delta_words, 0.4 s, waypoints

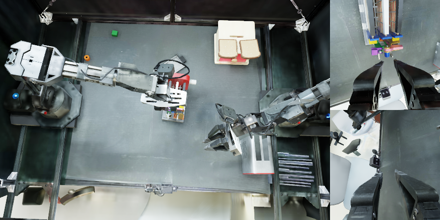R 136 862 109, -85 45 -29, -1 53 85, 21. L 15 872 240, 26 97 -1, 96 -26 -13, 17. Camera 1035, -1 97 26, 100 1 0

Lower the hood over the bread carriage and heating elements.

R right 53 up 11 near 72 tipnear 18 ccw 1 tipright 26 open 1 L right 0 close 1
